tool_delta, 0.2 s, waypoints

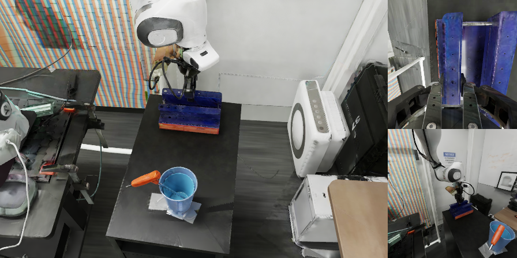R -9 749 691, 1 100 -2, -12 -2 -99, 26. Camera 821, 0 80 60, 100 0 0

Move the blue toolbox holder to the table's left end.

R496496504501498503474
